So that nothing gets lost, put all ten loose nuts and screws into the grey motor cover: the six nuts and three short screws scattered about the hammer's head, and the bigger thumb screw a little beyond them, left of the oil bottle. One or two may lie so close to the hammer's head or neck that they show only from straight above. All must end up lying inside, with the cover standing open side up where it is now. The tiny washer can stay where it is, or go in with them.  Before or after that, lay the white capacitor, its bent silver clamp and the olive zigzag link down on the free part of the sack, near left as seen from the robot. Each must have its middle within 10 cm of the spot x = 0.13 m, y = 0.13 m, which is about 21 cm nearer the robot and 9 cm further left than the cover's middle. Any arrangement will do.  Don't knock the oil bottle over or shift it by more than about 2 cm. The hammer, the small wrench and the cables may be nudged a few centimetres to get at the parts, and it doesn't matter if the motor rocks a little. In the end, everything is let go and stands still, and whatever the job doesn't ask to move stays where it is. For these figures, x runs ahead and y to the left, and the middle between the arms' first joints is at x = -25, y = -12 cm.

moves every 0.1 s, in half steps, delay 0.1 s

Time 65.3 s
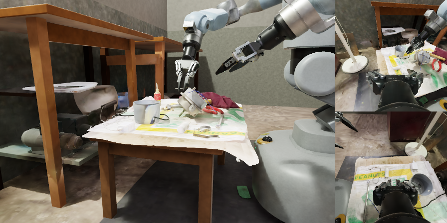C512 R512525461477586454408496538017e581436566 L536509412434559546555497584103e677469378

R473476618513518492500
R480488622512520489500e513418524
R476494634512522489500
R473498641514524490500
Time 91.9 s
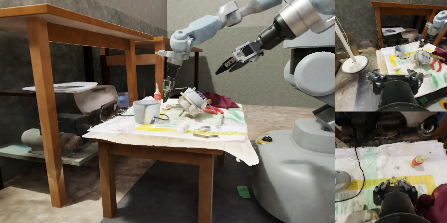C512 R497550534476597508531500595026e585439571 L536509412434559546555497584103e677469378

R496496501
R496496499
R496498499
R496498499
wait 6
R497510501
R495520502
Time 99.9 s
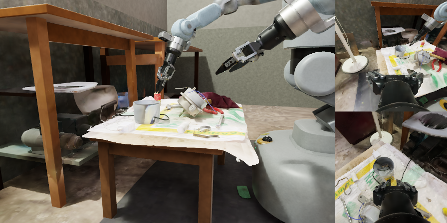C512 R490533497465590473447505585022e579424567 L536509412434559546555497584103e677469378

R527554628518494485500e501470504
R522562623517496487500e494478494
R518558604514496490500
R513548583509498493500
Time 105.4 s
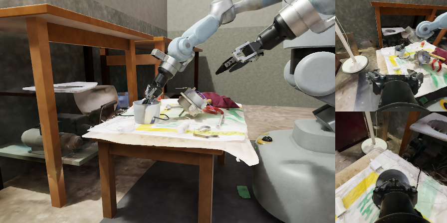C512 R473551472447583482458493591007e569441540 L536509412434559546555497584103e677469378

hold
hold
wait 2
R503500499500500500520
R503498499500500500520
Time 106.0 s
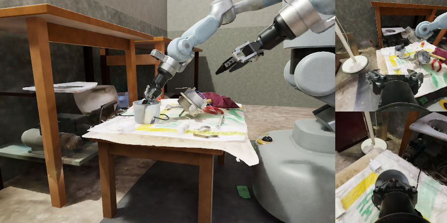C512 R472551472447583482458493591008e569441540 L536509412434559546555497584103e677469378

R512484502500500500516
R519470507500500500505
R534440516e516478563
R550420522e524468581
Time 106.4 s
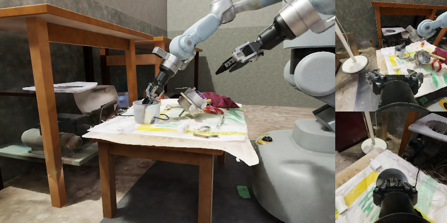C512 R475547474447583483459493591025e570439544 L536509412434559546555497584103e677469378

R554422538501490498500
R553432548505478498500
R541456581512466496500
R537476594515456493500
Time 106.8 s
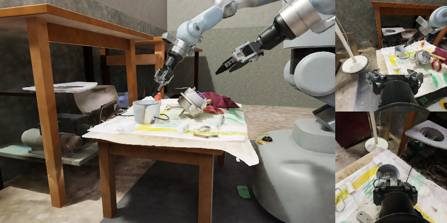C512 R485534484451584479449491586025e575429560 L536509412434559546555497584103e677469378

R529492616522448493500
R523500627524440492500
R515510631526440492500
R511514631526440492500
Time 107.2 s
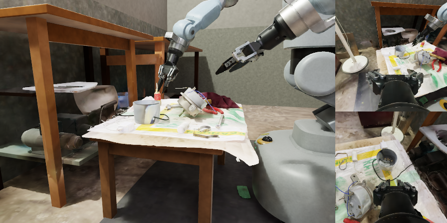C512 R492533505466590474418485555025e579414567 L536509412434559546555497584103e677469378

R515526626527438490500
R510534627526440492500
R511544625524444494500e492530493
R513552626522446493500e496550499
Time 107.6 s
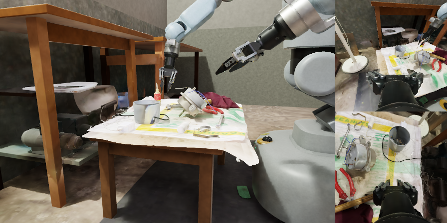C512 R496539528483596479402485508025e577410564 L536509412434559546555497584103e677469378

R515550601515462493500
R508538584512476496500
R505524553506488500500
R504516536e509520512
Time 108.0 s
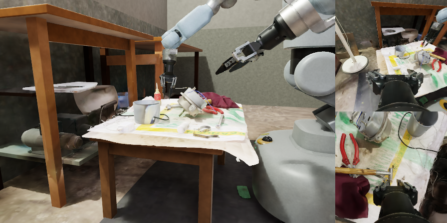C512 R499548547492599485402489481025e576417563 L536509412434559546555497584103e677469378

R503508516e509514512
R501502504
hold
hold
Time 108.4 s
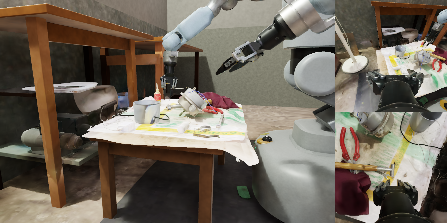C512 R499549550492599486403489481025e577420565 L536509412434559546555497584103e677469378

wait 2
R503512499
R503522499
R501528496
R497528497
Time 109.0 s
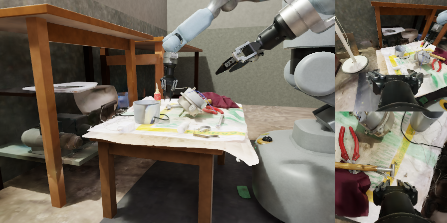C512 R500552550492599486402489481025e577421564 L536509412434559546555497584103e677469378

R496524499
R498520499
R498514499e504524501
R498512499e504522501
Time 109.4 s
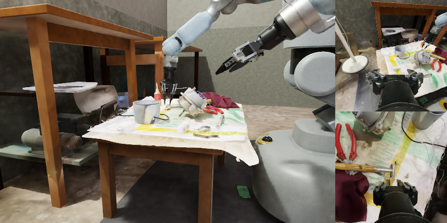C512 R499556549492599486403489480025e576425563 L536509412434559546555497584103e677469378

R499508497
R500506500
R499504497
hold
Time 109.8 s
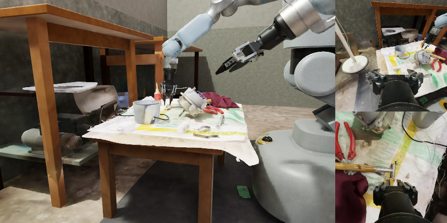C512 R499557549492599486402489481025e577427563 L536509412434559546555497584103e677469378

hold
hold
hold
R501500498500500500475
R501500498500500500475
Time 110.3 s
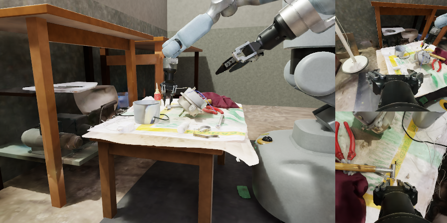C512 R499558549492599486402489481021e577427563 L536509412434559546555497584103e677469378

R500500500500500500484
R501500498500500500488
R501500498500500500488
R501500498500500500488
R501482498
R501464496
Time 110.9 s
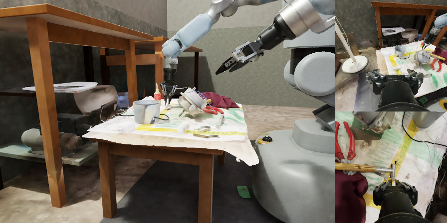C512 R499557549492599486402489481013e577427563 L536509412434559546555497584103e677469378

R493436466494514500490
R488420432489528502490
R481418393482542504490
R480424376477554505490e526488535
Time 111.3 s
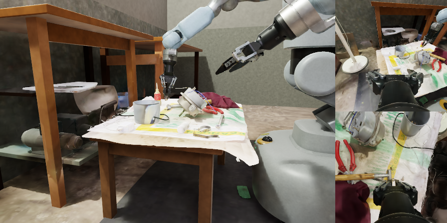C512 R497545541488598483401488498013e579420567 L536509412434559546555497584103e677469378

R482440371477560505490e528516535
R484452367473564505490
R491468365473562505490
R489478371473562505490
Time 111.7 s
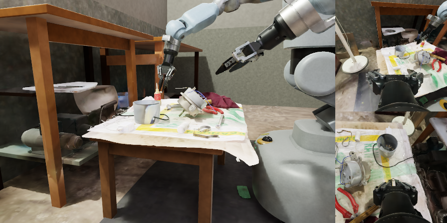C512 R492533517473593476412487545013e583422572 L536509412434559546555497584103e677469378

R490490367475558504490
R489496364475556504490e472538458
R482508379482544502490
R479524397487536502490
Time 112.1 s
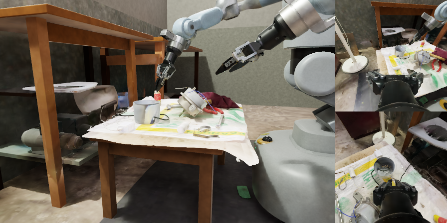C512 R488531491459588475440495580013e581433567 L536509412434559546555497584103e677469378

R465550420491526501490
R458568432494516500490
R455576465498510499490e468522423
R457574483e472512430
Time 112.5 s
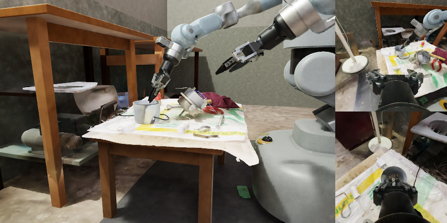C512 R481541473455586476453500588013e575445553 L536509412434559546555497584103e677469378

R466552505
R476534506
R489518507
R497508503
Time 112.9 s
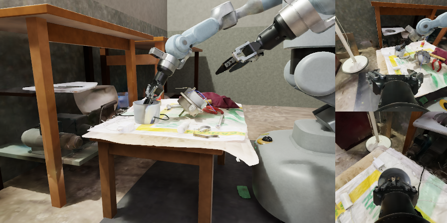C512 R476550471454586477455500589013e572447543 L536509412434559546555497584103e677469378

hold
hold
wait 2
R502500501500500500514
R502498501500500500508
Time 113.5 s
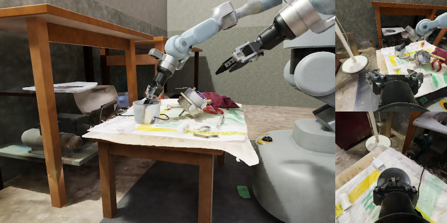C512 R475551471454586477455500589013e572447543 L536509412434559546555497584103e677469378

R511482506500500500506
R518466509
R531434520e508450560
R548410528e516434580
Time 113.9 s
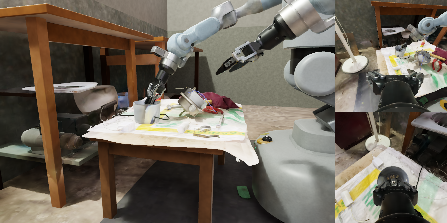C512 R478547474455586478455500590020e573445548 L536509412434559546555497584103e677469378

R550416552498520499500
R553434559496542494500
R548464557493556489500
R539484558493564489500e517512519
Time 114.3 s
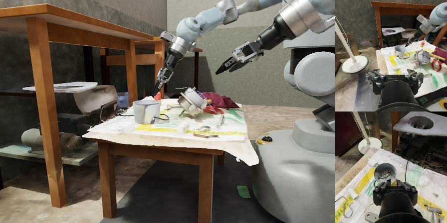C512 R487533487453587487477502597020e578439561 L536509412434559546555497584103e677469378

R529502561494566487500e511522504
R525508562496566488500
R521516561494570487500
R520520558494570487500
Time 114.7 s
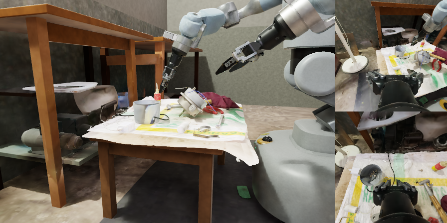C512 R493533500459591506527506596020e581443562 L536509412434559546555497584103e677469378

R517526561496570488500
R517530561496570488500
R518540564494570487500
R518544568494570487500
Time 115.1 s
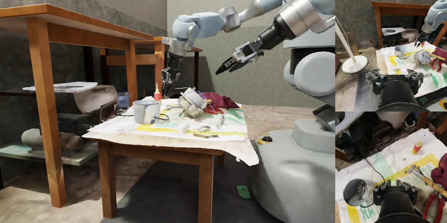C512 R497539512474595520571505570020e580449558 L536509412434559546555497584103e677469378

R519548571496562488500
R518548568497554490500
R516536550498532493500e502500501
R512524532499512497500e501492509
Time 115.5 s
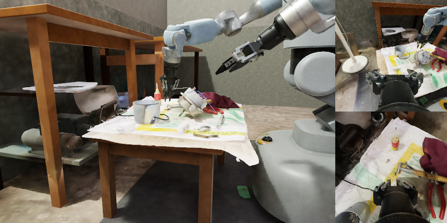C512 R501548524490597524593500536020e581454555 L536509412434559546555497584103e677469378

R500506517
R499498508
R497496497
R497496497
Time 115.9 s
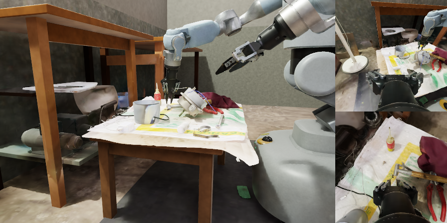C512 R502550528492597525594500533020e581453556 L536509412434559546555497584103e677469378

R499496497
R498496499
R498496499
R498496499
R498496499
R498496499
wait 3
R499512502
R498526506
R499536508
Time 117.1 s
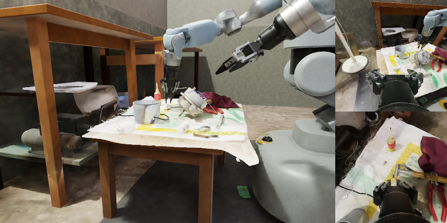C512 R501550528491597524594501533020e581453556 L536509412434559546555497584103e677469378

R501538509
R501528509
R502522507
R501516504
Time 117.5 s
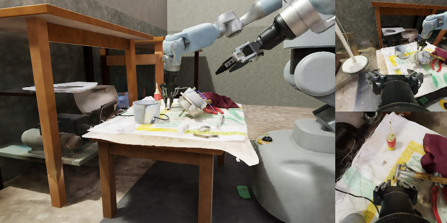C512 R500556529491597524594501533020e581455554 L536509412434559546555497584103e677469378

R502514501
R504508501
R502506501
R502504501
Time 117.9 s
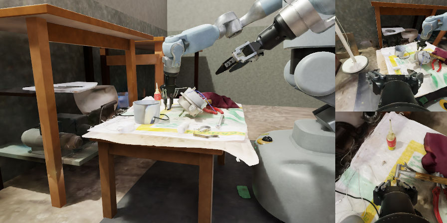C512 R500557530491597524594500533020e581456554 L536509412434559546555497584103e677469378

R502504501
R502504501
R502504501
R502504501
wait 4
R500500500500500500480
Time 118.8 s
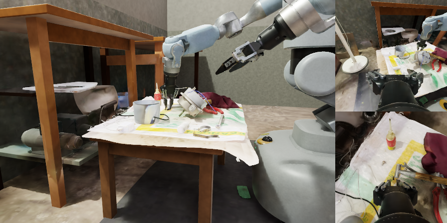C512 R500558530491597524594500533020e581456554 L536509412434559546555497584103e677469378

R500500500500500500480
R500500500500500500488
R500500500500500500494
R500500500500500500494
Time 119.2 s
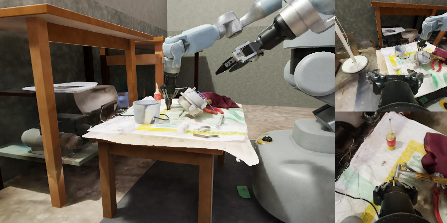C512 R500558530491597524594500533007e581456554 L536509412434559546555497584103e677469378

R500500500500500500494
R501484498
R499466496
R489434471499478504494
R479414446499456510494
R479420429497440514494
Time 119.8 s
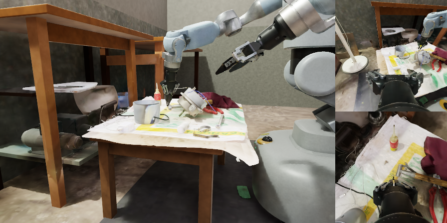C512 R500550526488596523591502542007e581453557 L536509412434559546555497584103e677469378

R480434425497432516494
R484448431497430516494
R484454433497432514494
R485464435499432515494
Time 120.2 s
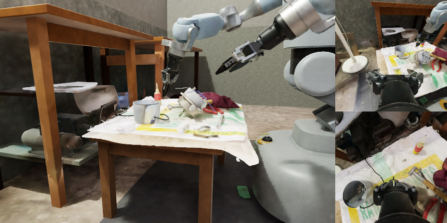C512 R495538512469595510560511580007e583446564 L536509412434559546555497584103e677469378

R482468436498432516494
R485476435497434514494
R483478435497434514494e503488510
R479486433499434515494e496486501
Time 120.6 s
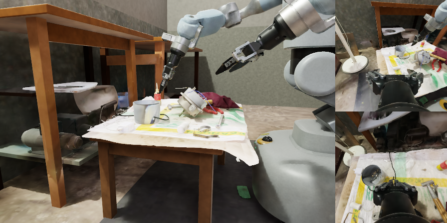C512 R491533498459590490512517598007e584441568 L536509412434559546555497584103e677469378

R480494431497434514494
R471510426497434514494
R460522426499436515494
R456550433501458509494e446488424
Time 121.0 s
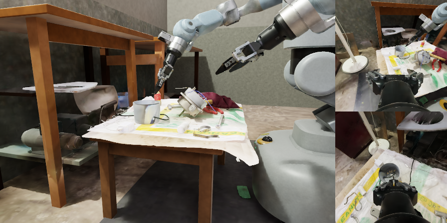C512 R487533481460585466461518590007e580439564 L536509412434559546555497584103e677469378

R451568447502480505494e449504410
R455570465503492503494
R463568478
R473550493
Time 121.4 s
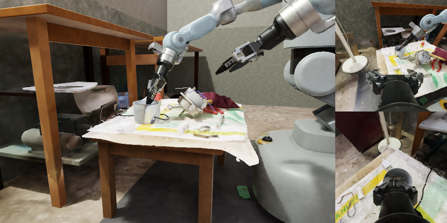C512 R479545468463584459446516582007e572441548 L536509412434559546555497584103e677469378

R483532494
R489512502
R495504502
hold
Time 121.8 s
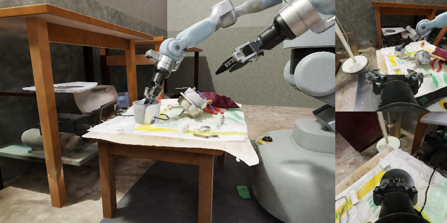C512 R476551467463584460447516583007e571445542 L536509412434559546555497584103e677469378

hold
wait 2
R500498500500500500514
R500498500500500500514
R506484506500500500512
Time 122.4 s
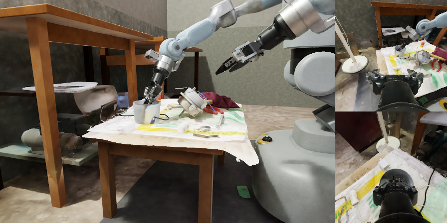C512 R476551467463584460447516583012e571444543 L536509412434559546555497584103e677469378

R512472513
R522442529
R533420539
R536418553502502501500
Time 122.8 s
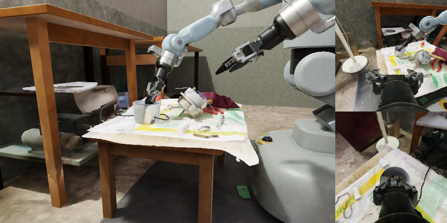C512 R480544473463584461447516584020e573440550 L536509412434559546555497584103e677469378

R541428559503504497500e525432573
R543452570506506494500e523436559
R535470587511510493500
R537496600515516488500
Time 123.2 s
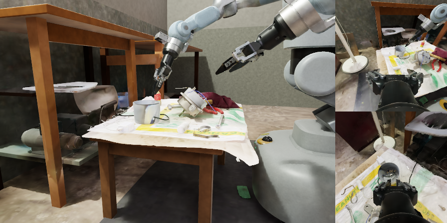C512 R487533487464587466452514587020e578429565 L536509412434559546555497584103e677469378

R537510611517520487500
R534526614517522487500
R533538616518522485500e511478517
R533550605517520487500e504482506
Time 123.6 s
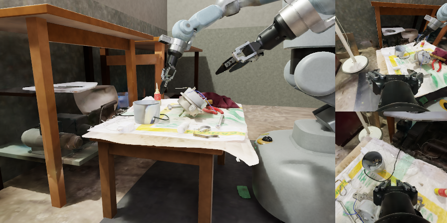C512 R494536510469593481467508594020e583426572 L536509412434559546555497584103e677469378

R523554604516518491500
R519548583511514493500
R518542568508510494500
R512528545503504497500e493482495
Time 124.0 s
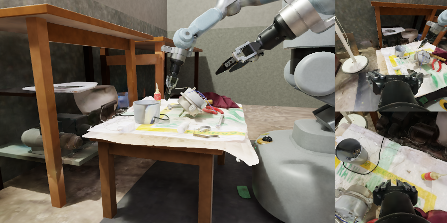C512 R499546528474596493478501597020e584425573 L536509412434559546555497584103e677469378

R508518531e487470489
R500502519
R497498508
R498496499
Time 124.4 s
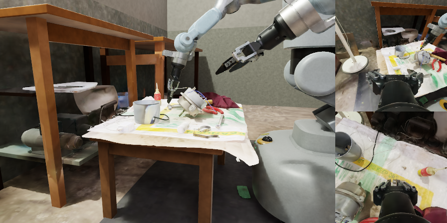C512 R501550533475597494479500598020e583422572 L536509412434559546555497584103e677469378

R497496501
R497496501
hold
hold
R497498501
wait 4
R498512499
R494524498
R496534499e478504473
R496536499e475500470
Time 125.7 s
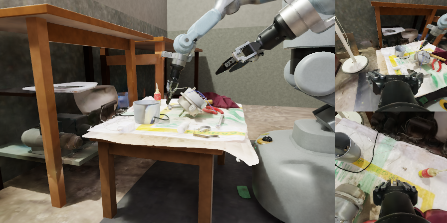C512 R500552532474596494479501598020e582423571 L536509412434559546555497584103e677469378

R494524504
R492516506
R499514502
R500512500e487494483
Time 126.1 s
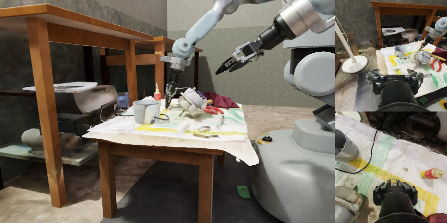C512 R499557532474596494479500598020e579424567 L536509412434559546555497584103e677469378

R500508500e488490485
R499500504
R499498504
hold
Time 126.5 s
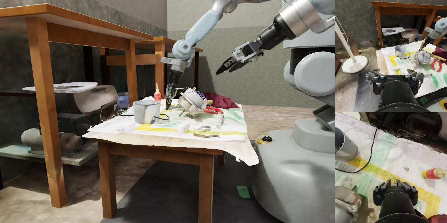C512 R499558532475597494479500598020e577423565 L536509412434559546555497584103e677469378

hold
hold
R500500500500502500481
R500500500500502500481
R501500498500500500488
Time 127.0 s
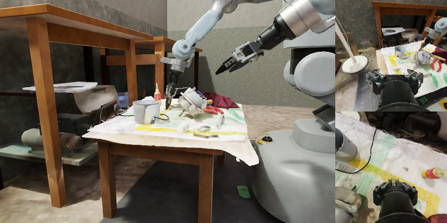C512 R499558532474597495479500598009e577423565 L536509412434559546555497584103e677469378

R501500498500500500495
R501500498500500500495
R501500498500500500495
R499482496
R499466496
R489436466497494503495
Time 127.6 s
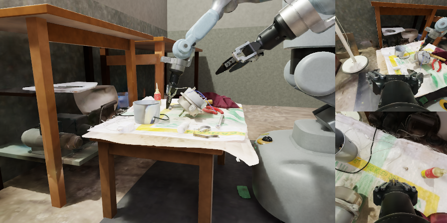C512 R499556532475597495480500598006e578421565 L536509412434559546555497584103e677469378

R484416437494490506495
R477410405488484511495
R475418391483480511495e495456490
R475436379481476512495e489476483
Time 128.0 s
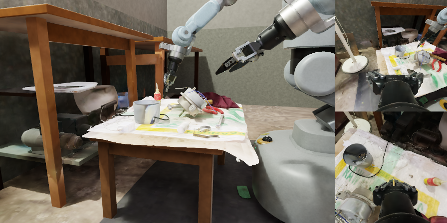C512 R495541519470595487472505596006e578413566 L536509412434559546555497584103e677469378

R471448373482474515495
R474472376483476513495
R473486378485478514495
R470512394488484511495
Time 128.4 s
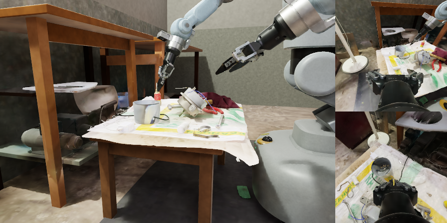C512 R489531494465588469455512588006e575412561 L536509412434559546555497584103e677469378

R467530401489486507495e477570458
R461554418492492504495e478588450
R459572430493498502495
R462574451
